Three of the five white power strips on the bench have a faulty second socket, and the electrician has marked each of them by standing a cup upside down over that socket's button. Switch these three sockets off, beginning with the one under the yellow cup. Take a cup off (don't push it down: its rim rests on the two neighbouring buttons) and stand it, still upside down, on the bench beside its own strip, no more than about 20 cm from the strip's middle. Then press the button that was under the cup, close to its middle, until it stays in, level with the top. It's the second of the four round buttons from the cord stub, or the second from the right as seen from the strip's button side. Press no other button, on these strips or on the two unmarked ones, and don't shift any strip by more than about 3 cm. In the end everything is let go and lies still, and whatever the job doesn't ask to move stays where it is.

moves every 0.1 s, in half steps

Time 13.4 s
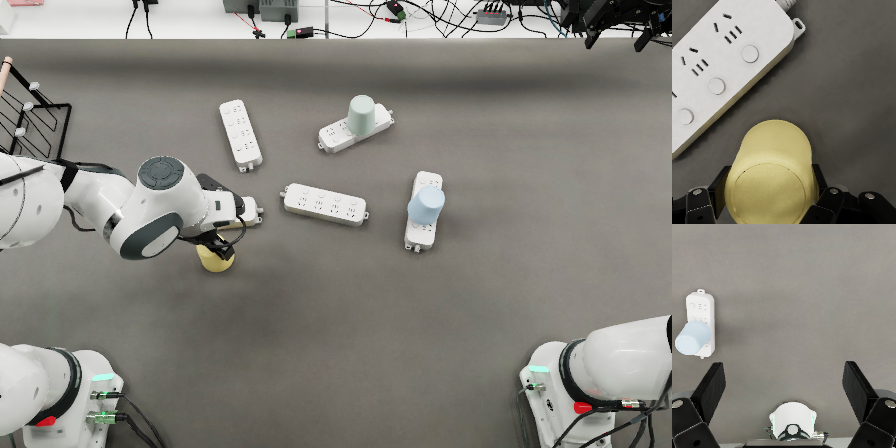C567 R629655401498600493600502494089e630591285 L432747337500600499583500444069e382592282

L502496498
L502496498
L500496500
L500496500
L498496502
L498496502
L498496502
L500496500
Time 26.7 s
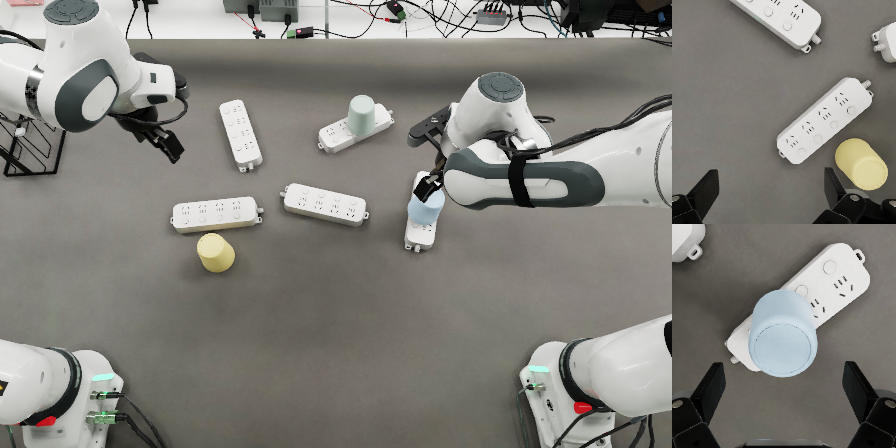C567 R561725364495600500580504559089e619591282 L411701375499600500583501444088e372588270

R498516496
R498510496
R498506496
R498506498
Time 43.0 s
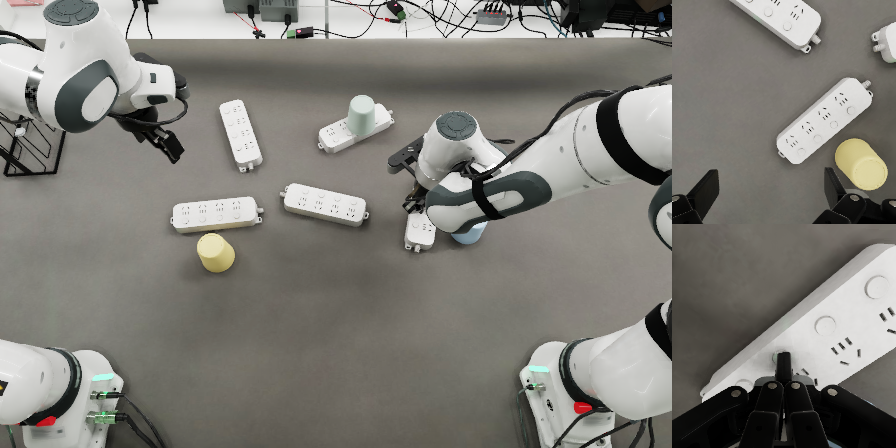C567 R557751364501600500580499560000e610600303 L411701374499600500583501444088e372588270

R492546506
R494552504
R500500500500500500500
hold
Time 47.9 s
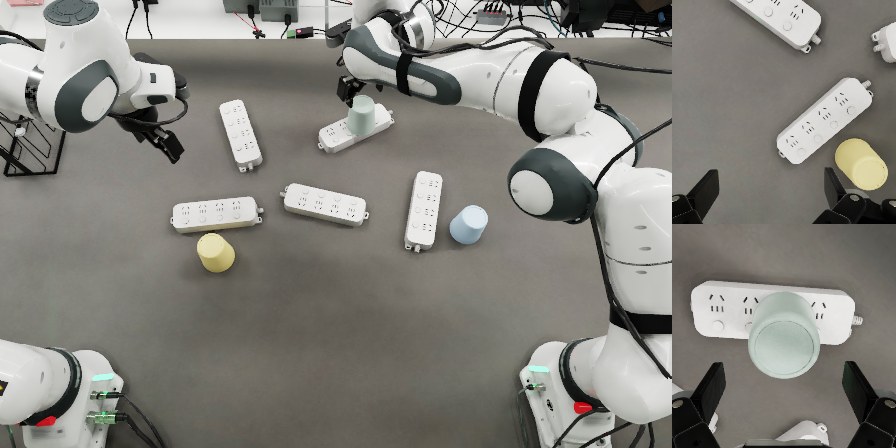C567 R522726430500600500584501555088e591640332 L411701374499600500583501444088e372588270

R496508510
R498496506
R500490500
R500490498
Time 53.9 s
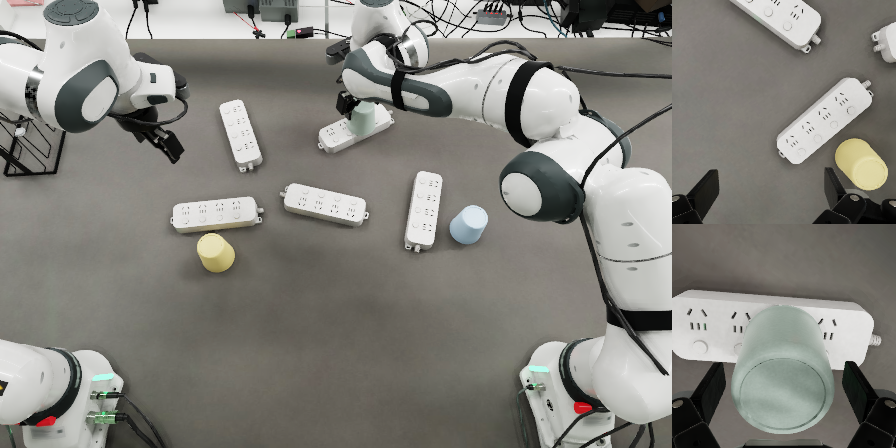C567 R522740430499600500583501555088e590646334 L411701375499600500583501444088e372588270

hold
hold
R500498498500500500460
R500496498500500500460
R500496498500500500460
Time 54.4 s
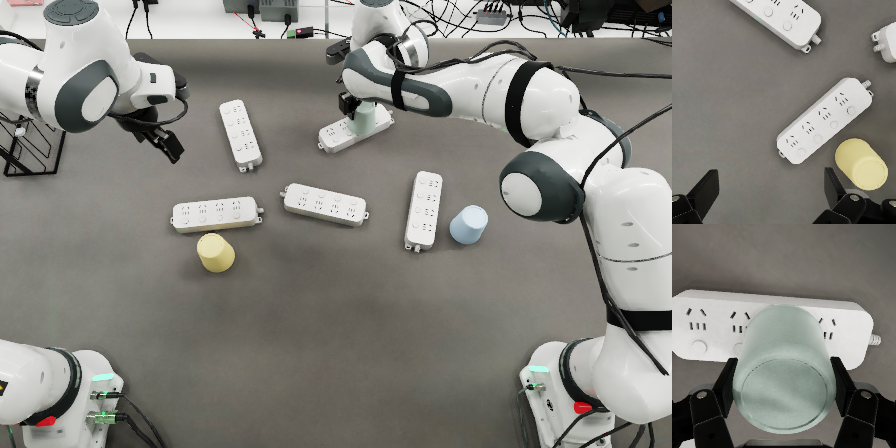C567 R522740430499600500583501555071e590646334 L411701375499600500583501444088e372588270

R500494498500500500460
R500494498500500500460
R500492498500500500460
R502480498500500500460
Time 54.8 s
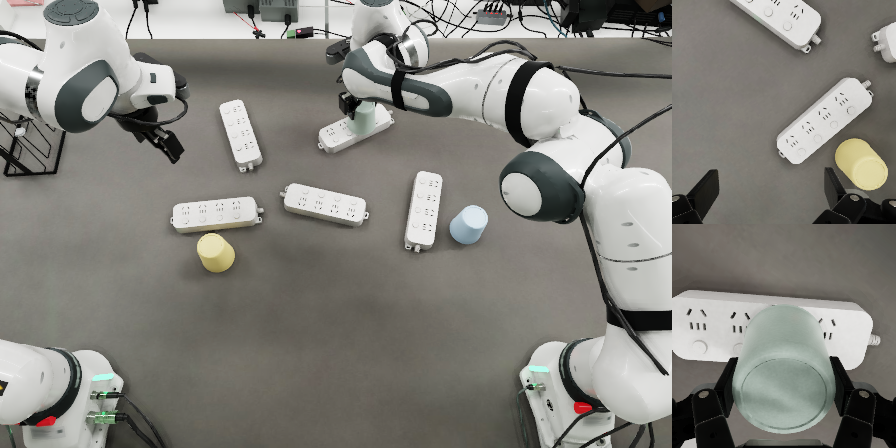C567 R522740430499600500583501555069e590645334 L411701375499600500583501444088e372588270

R502466496
R510452478
R519444460
R533454431502500500490
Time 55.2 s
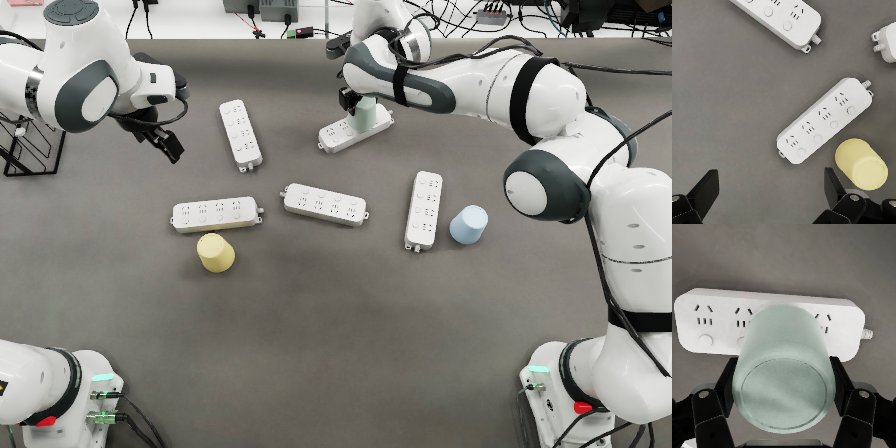C567 R522735430499600501583500555069e591641332 L411701375499600500583501444088e372588270

R545468409504500502490
R549482407
R560500397504500504490
R564512393504500504490
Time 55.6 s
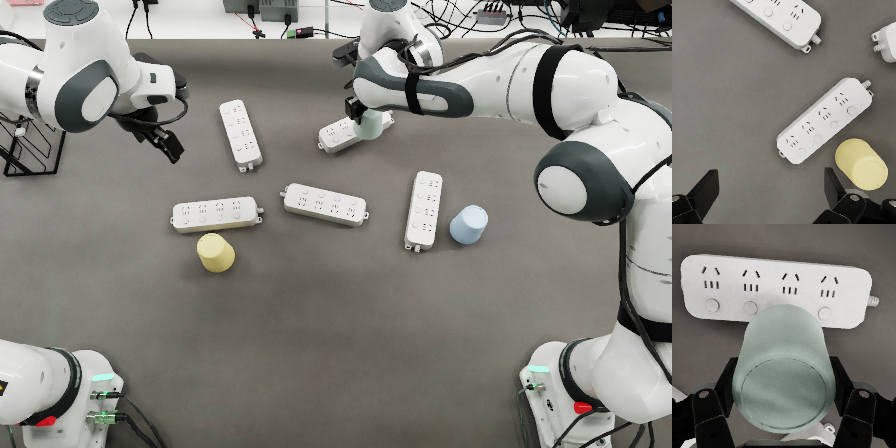C567 R526732420499600503583499555069e596627327 L411701375499600500583501444088e372588270

R558516401504500506490
R549530419
R537536439
R527540456
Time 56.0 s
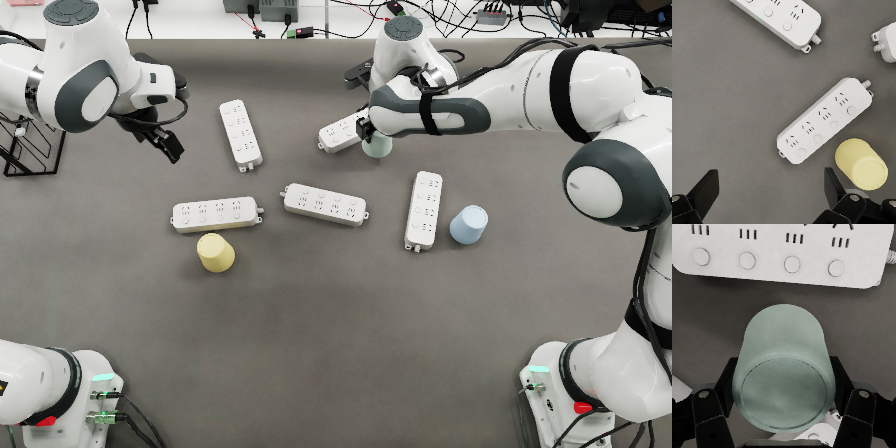C567 R532738410498600504583499556069e599619322 L411701375499600500583501444088e372588270

R516534470
R512528480
R508522490
R508520496
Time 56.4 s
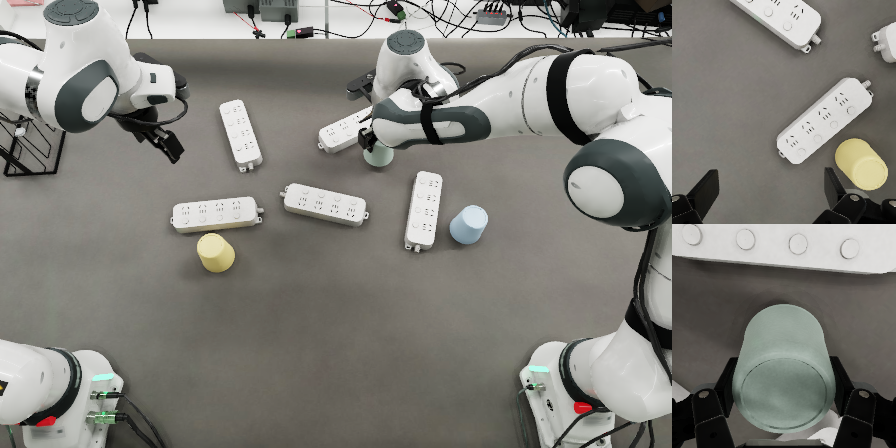C567 R533742407498600504583500556069e599618322 L411701375499600500583501444088e372588270

R506522498
R506524500
R504522502
R504524502
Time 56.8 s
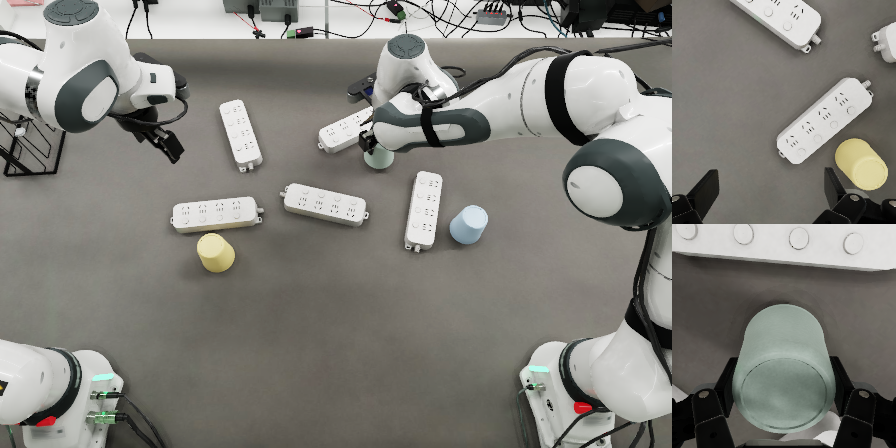C567 R533744406498600504583500556069e599619322 L411701375499600500583501444088e372588270

R502526504
R502522504
R502518504
R502512504
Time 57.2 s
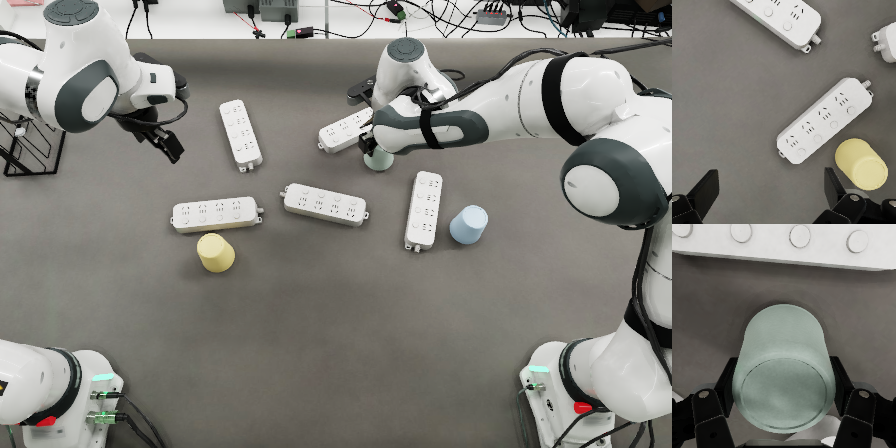C567 R533746406498600504583500556069e599620323 L411701375499600500583501444088e372588270

R502508504
R504508502
R504506500
hold
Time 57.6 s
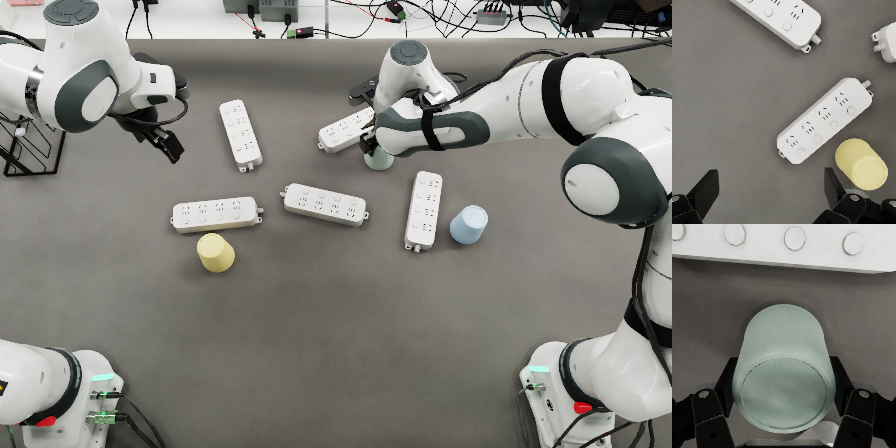C567 R534747407497600505583500555069e600620323 L411701375499600500583501444088e372588270

hold
R496498498
R496496498
R498498498
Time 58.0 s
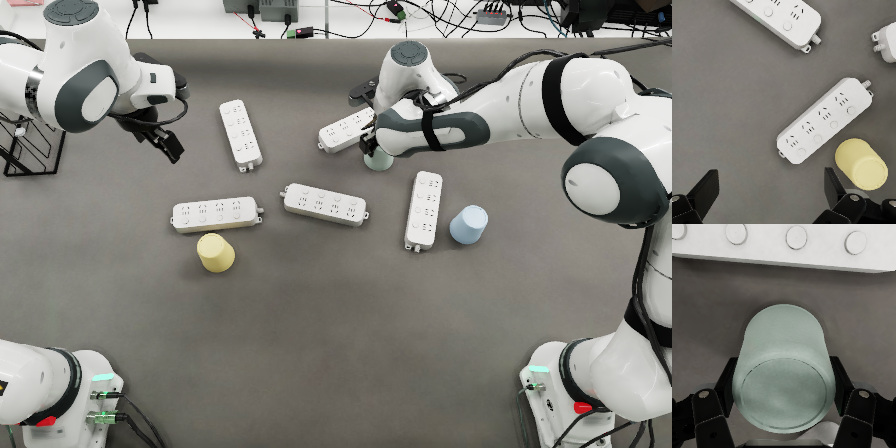C567 R534747407496600505583500555069e600620323 L411701375499600500583501444088e372588270

hold
hold
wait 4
R500498500502500500520
R500496500502500500520
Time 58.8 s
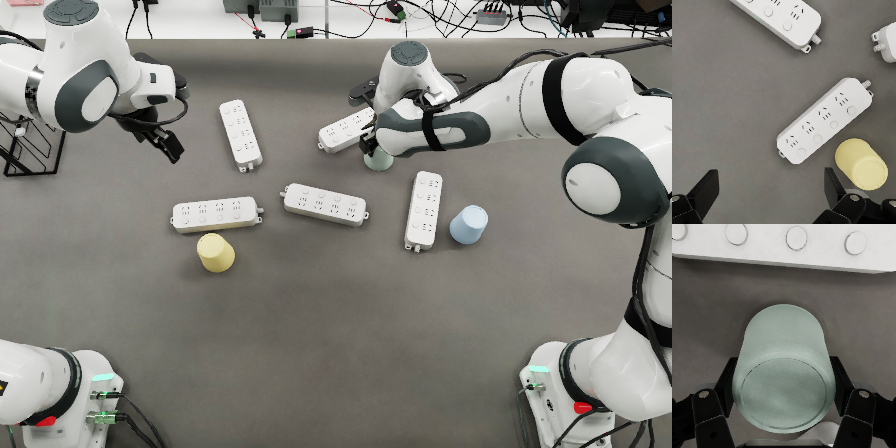C567 R534747407496600505583500555069e600620323 L411701375499600500583501444088e372588270

R500496500500500500520
R500494498500500500513
R498482504
R494468510
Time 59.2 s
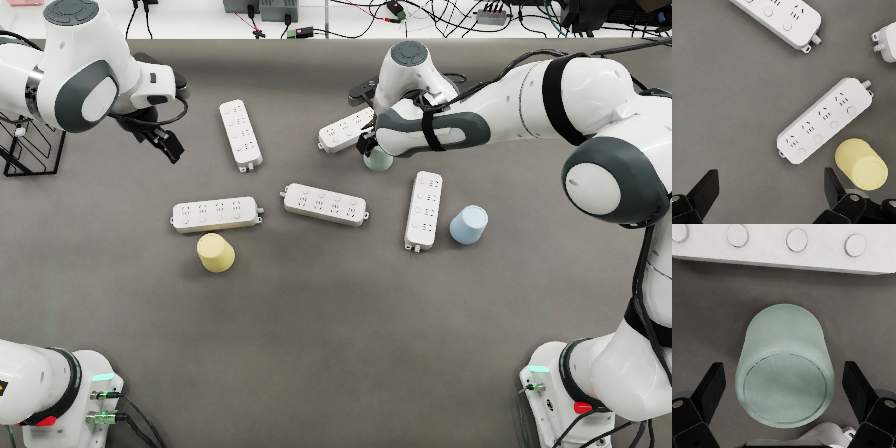C567 R533747407496600505583500555088e600620323 L411701375499600500583501444088e372588270

R486446522
R482428532
R473436552
R465454567
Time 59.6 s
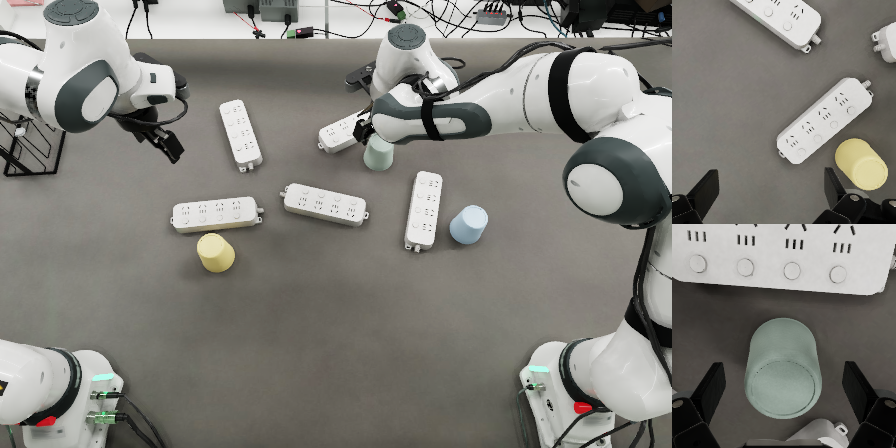C567 R531738413496600507584500555088e600620323 L411701375499600500583501444088e372588270

R467478561
R459512569
R455538569
R455550567496496498500
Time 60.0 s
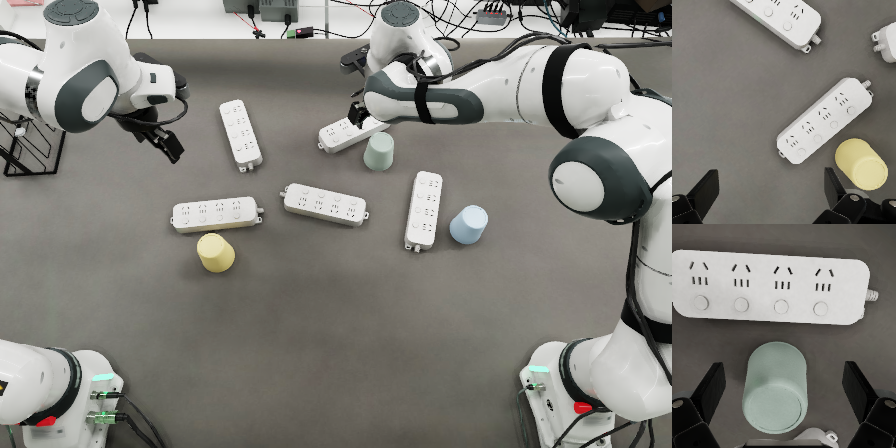C567 R528736421496600507585500553088e598625327 L411701375499600500583501444088e372588270

R461544553496494498500
R467544539498494498500
R476538530498494498500
R482534522498494496500
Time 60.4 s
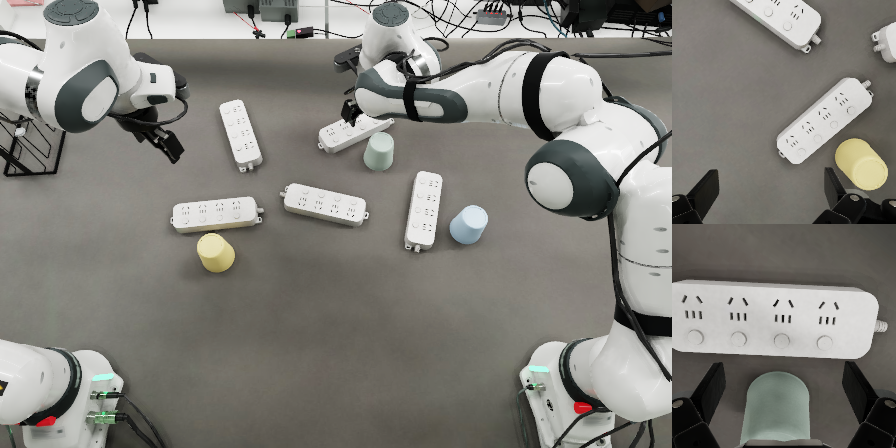C567 R524742427495600506585501553088e595635331 L411701375499600500583501444088e372588270

R486530518498492496500
R486528516498492496500
R488526512500492496500
R490526508500494496500
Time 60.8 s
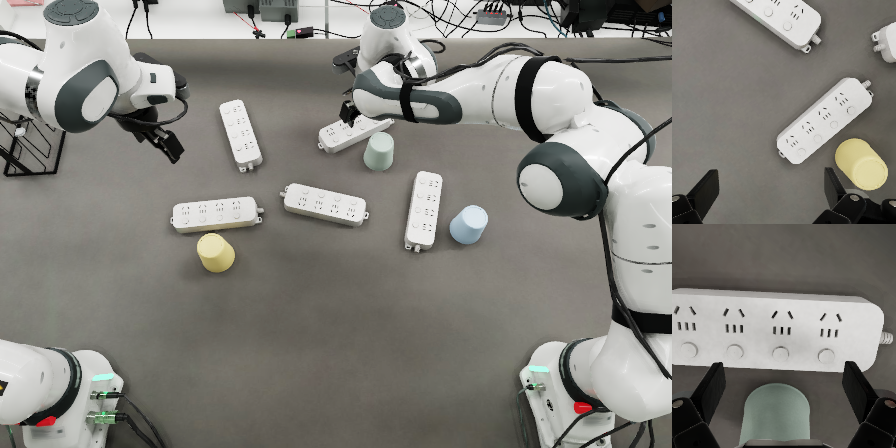C567 R523745428495600506585501553088e594638332 L411701375499600500583501444088e372588270

R492526506500494496500
R490526506500494496500
R490520508500494496500
R490514508500494496500
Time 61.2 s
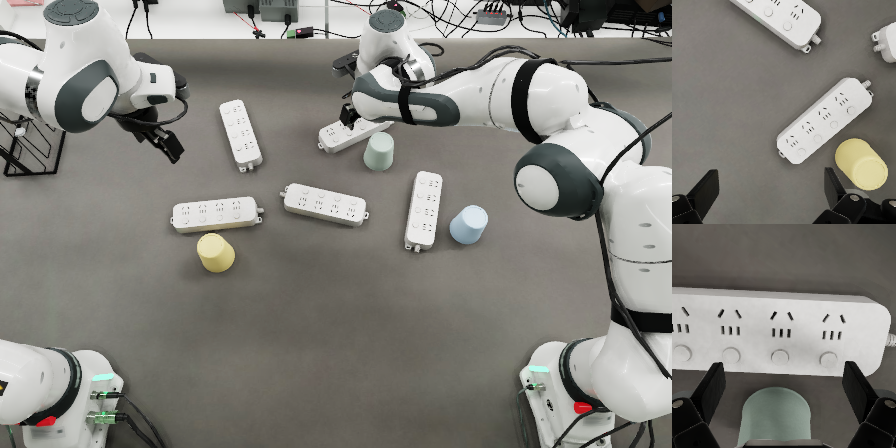C567 R524748428495600505585501553088e593640333 L411701375499600500583501444088e372588270

R490510508502494498500
R490508506500494498500
R490508506500492498500
R490508506500492498500
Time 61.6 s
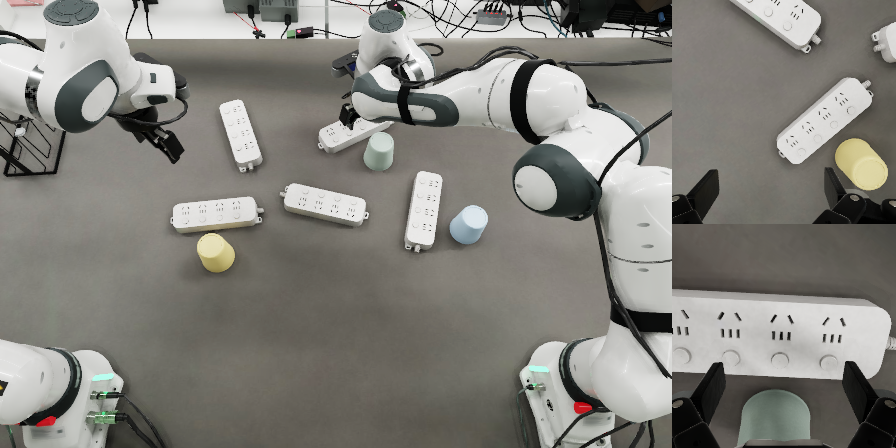C567 R523748428495600505584501554088e593641333 L411701374499600500583501444088e372588270

R492508504500494498500
R494506502
R496504500
hold
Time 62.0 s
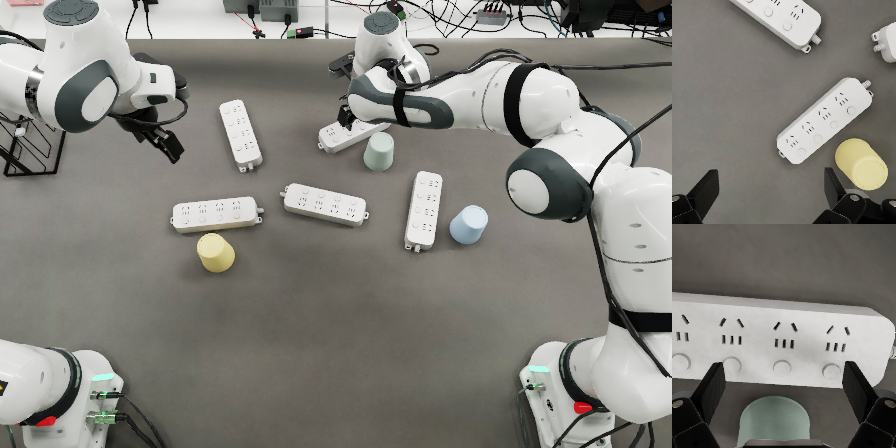C567 R522749429497600506583500556088e592643333 L411701374499600500583501444088e372588270

hold
R502498498
R500498496
R500498496
R500498494
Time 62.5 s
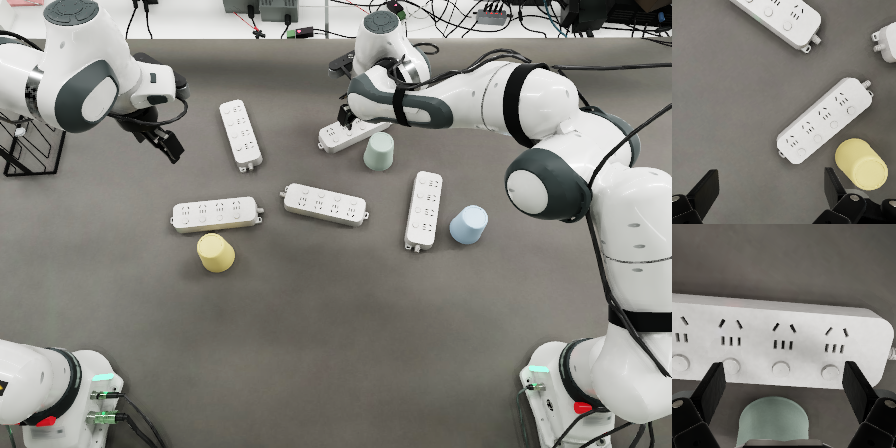C567 R522749429497600506583500556088e592643333 L411701374499600500583501444088e372588270

R500498496
R500498496
R502498496
hold
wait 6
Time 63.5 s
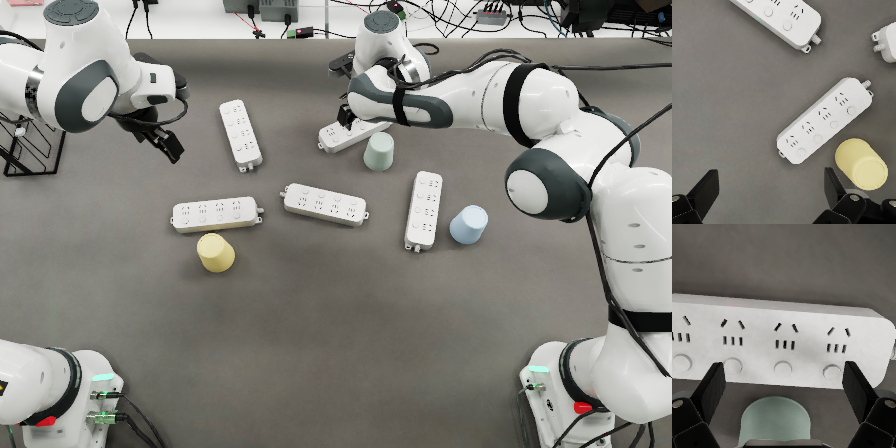C567 R522749429496600505583500555088e592643333 L411701374499600500583501444088e372588270

R502498498500500500460
R500498498500500500460
R500498498500500500460
R500498498500500500460
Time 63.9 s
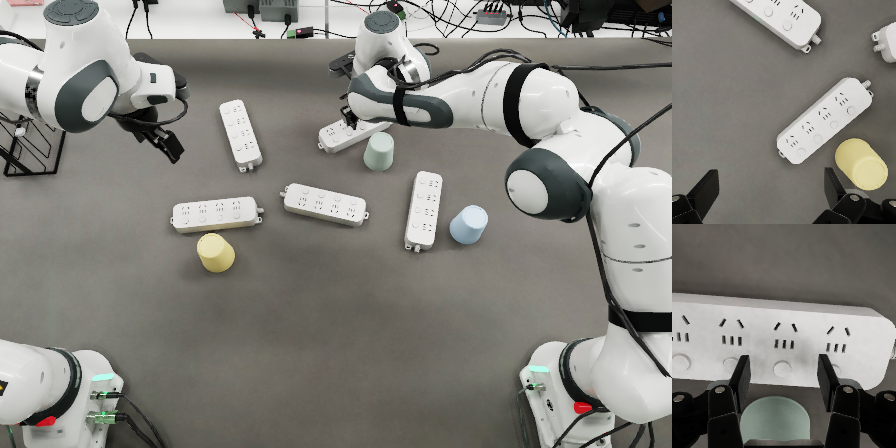C567 R522749429496600505583500555051e592643333 L411701374499600500583501444088e372588270

R500498498500500500460
R500500500500500500460
R498502500500500500465
R498504502500500500480
